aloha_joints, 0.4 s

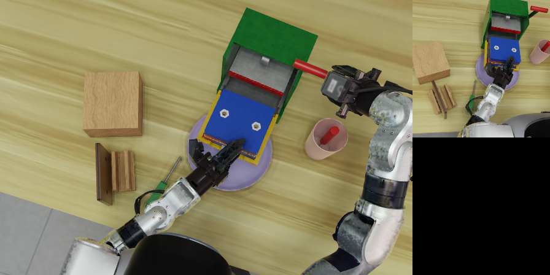R joints -76 -48 27 37 -2 7 79, 421 -136 283, 49 53 -69, -84 8 -54, 33. L joints 0 10 -34 -10 -96 -4 2, 300 -17 124, 87 -49 -4, -5 -1 -100, 25. Camera 73 -18 978, 25 8 -97, 31 -95 0
[-0.001, 0.169, -0.589, -0.169, -1.674, -0.064, 0.042, 0.30, -1.334, -0.838, 0.472, 0.641, -0.038, 0.126, 1.371, 0.39]

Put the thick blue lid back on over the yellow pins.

[0.083, 0.169, -0.550, -0.239, -1.646, -0.009, 0.065, 0.29, -1.334, -0.838, 0.472, 0.641, -0.038, 0.126, 1.371, 0.40]
